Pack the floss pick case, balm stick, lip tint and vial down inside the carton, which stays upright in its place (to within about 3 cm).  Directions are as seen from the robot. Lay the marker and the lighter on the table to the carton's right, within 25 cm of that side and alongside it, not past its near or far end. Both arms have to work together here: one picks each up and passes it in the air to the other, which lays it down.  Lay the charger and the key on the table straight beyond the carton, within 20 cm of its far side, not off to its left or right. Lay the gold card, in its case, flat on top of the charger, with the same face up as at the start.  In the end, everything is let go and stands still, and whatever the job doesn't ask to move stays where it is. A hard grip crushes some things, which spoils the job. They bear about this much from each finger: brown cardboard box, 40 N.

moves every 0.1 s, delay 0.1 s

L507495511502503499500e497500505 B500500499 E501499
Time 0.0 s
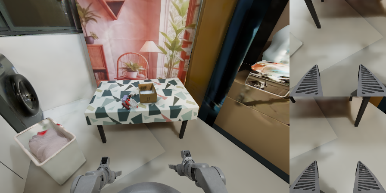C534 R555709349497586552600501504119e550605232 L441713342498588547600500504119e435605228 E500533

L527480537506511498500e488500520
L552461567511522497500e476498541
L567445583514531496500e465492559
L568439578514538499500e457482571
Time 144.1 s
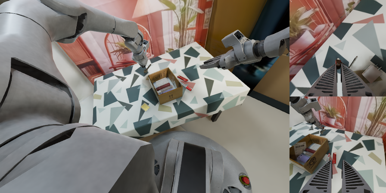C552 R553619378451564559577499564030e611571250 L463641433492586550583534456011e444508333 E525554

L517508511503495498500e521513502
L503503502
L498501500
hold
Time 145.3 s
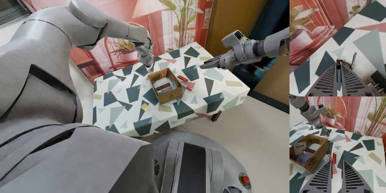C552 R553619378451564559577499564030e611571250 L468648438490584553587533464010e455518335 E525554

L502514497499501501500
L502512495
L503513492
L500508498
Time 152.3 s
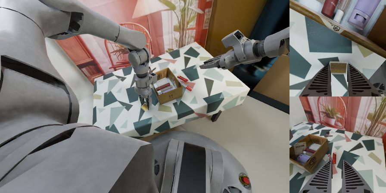C551 R553618378451563560577499564030e611571251 L462658349487598488570500429051e441504332 E525554

L500500501500500500495
L500494500500500500495
L500488500500500500505
L499484500
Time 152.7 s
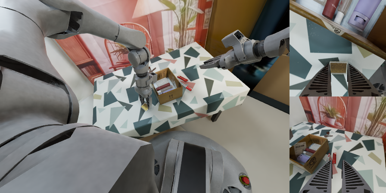C551 R553618378451563560577499564030e611571251 L462657349487598488570500429051e441503332 E525554

L498484500
L498489499
L499495499
L499499499
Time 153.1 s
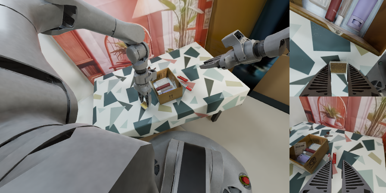C551 R553618378451563560577499564030e611571251 L462652350488599488570500429051e440500331 E525554

L498499499
L498499499
hold
hold
hold
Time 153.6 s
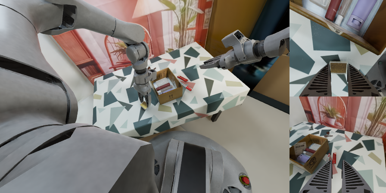C551 R553618378451564560577499564030e611571251 L462652349487598488570500429051e439500331 E525554

hold
L500501502e499500500
L499502510502501499500e497500500
L499504521505502497500e493500499
L500505531507503495500e490500498
L501504539509505494500e487500497
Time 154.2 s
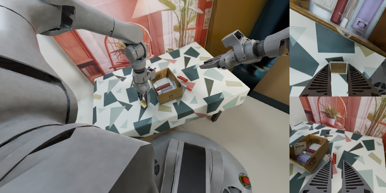C551 R553618378451564560577499564030e611571251 L461652355489599492569502427051e438500330 E525554

L501502544510506493500e485501497
L501500546510507493500e484501496
L501498547510509493500e483502496
L500496546510510493500e482502495
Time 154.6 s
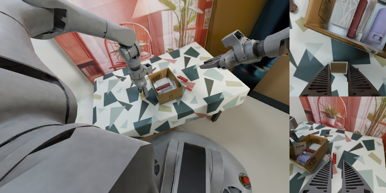C551 R553618378451564560577499564030e611571251 L459653372496600506561507421051e432500329 E525554

L500494543510511493500e482502494
L499493538509513494500e482502494
L499492532507513495500e483503494
L498492525506513497500e484503494
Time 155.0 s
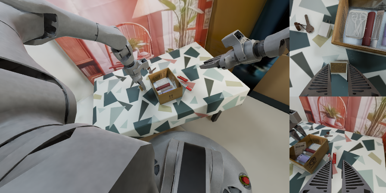C551 R553618378451564560577499564030e611571251 L458651388505598519548514413051e425501327 E525554

L497493520505512498500e485503494
L498494515504511498500e487502495
L498495510503510498500e490502495
L498496507502508499500e492501496
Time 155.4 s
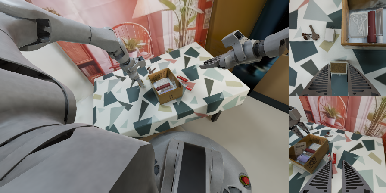C551 R553618378451564560577499564030e611571251 L455649396511597524533519408051e420502324 E525554

L500497505501504500500e496501498
L502498503e498501499
hold
L499502499
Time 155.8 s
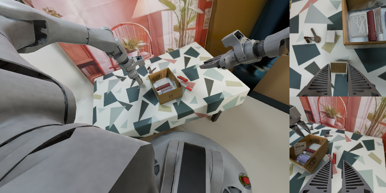C551 R553618378451564560577499564030e611571251 L455647397512596525529521406051e418503324 E525554

hold
hold
hold
L502499504501502500500e500501500
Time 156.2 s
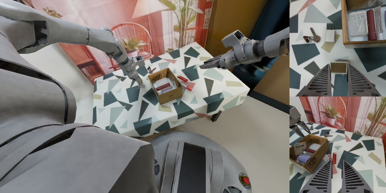C551 R553618378451564560577499564030e611571251 L455648397512596525528520406051e418503324 E525554

L509496516503507500500e506501503
L519493529506513500500e515502508
L530490538507520501500e524502512
L540489539507527503500e532505514
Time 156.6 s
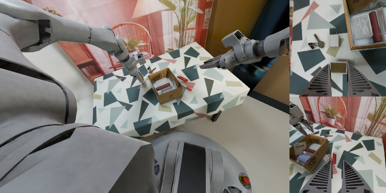C551 R553618378451563560577499564030e611571251 L459645406514595528516526405051e422503326 E525554

L546491533506532506500e537508515
L547497521504536509500e541511515
L544504509502538512500e544514513
L537510498500539515500e546516511
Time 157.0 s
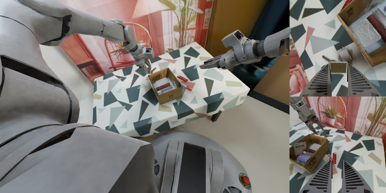C551 R553618378451563560577499564030e611571251 L474642419517594528470533410051e436506331 E525554

L527513489498537518500e545518508
L515515485496534519500e542519505
L506514484496530519500e538519502
L499513485496524517500e532516500
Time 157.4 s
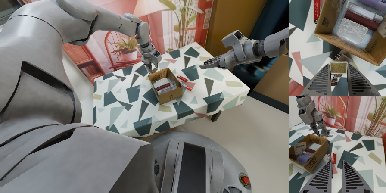C551 R553618378451563560577499564030e611571251 L482645416505598520425516436051e452512334 E525554

L498508488497518514500e524513499
L498505493498511509500e515508499
L501503495499505503500e507504500
L502502497
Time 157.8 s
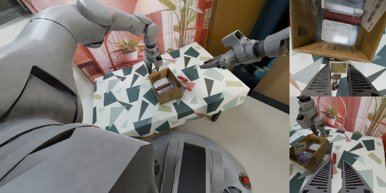C551 R553618378451564560577499564030e611571251 L480648413492598516412500453051e460517335 E525554

L503500499
L505499499
L505500499
L504500499
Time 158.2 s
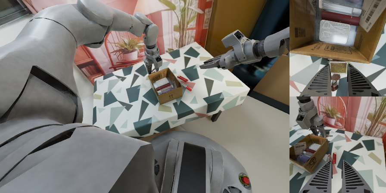C551 R553618378451564560577499564030e611571251 L480648413491598516411500454051e460517335 E525554

hold
hold
hold
L500503501
L499506502
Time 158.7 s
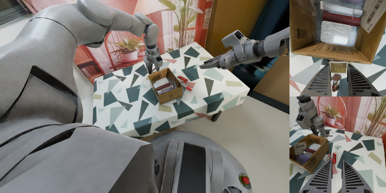C551 R553618378451564560577499564030e611571251 L481648413492598516411500454051e461517334 E525554

L499509502
L500507500
L500506499
L500506500e505509500
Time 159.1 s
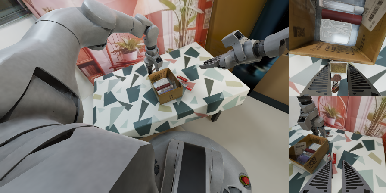C551 R553618378451564560577499564030e611571251 L480650413492598516411500454051e462519334 E525554

L500506500e505509500
L500503499499500500514
L500502499499500500508
hold
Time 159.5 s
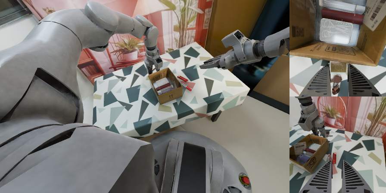C551 R553618378451564560577499564030e611571251 L481651414492598516411501454057e463521334 E525554

L499502499
L499501499
hold
L500495499
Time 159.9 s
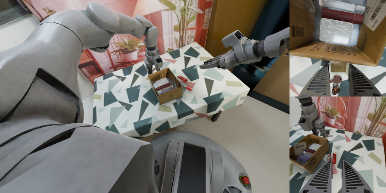C551 R553618378451564560577499564030e611571251 L481652413492598516411500454059e463521334 E525554

L500489499
L500484501
L498488503
L497494503
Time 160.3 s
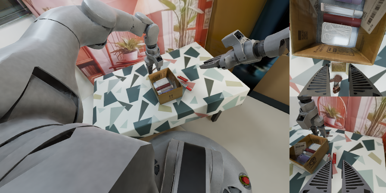C551 R553618378451564560577499564030e611571251 L482648412493599515411500455059e462518334 E525554

L496498502
L497499502
L497499503
L498499502
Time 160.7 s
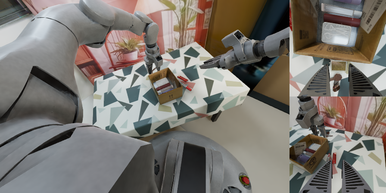C551 R553618378451564560577499564030e611571251 L481647413492599515411500455059e462517334 E525554

hold
hold
L495497500e497497500
L484486501500499501500e488487500
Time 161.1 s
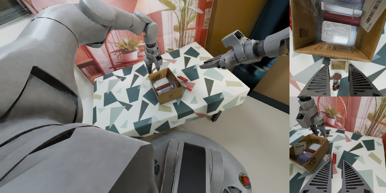C551 R553618378451564560577499564030e611571251 L480647413492598515411500454059e461516334 E525554

L472472501501499502500e475473500
L461461499e463462497
L459455493501499501500e455457492
L464453487e451458487
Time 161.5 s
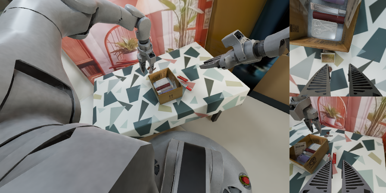C551 R553618378451564560577499564030e611571251 L469637410489598515412498453059e451506333 E525554

L472457482501500499500e451462483
L481463480501501497500e455469481
L490472482501501497500e464478483
L496481489e477487488
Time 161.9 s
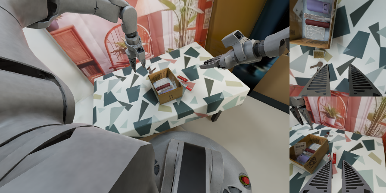C551 R553618378451564560577499564030e611571251 L459623402491598515411499454059e434493327 E525554

L498491497e490495495
L498497501
hold
hold
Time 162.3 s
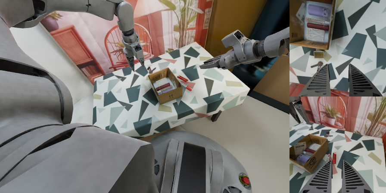C551 R553618378451564560577499564030e611571251 L458620400492598515411500454059e429490324 E525554

hold
hold
hold
hold
hold
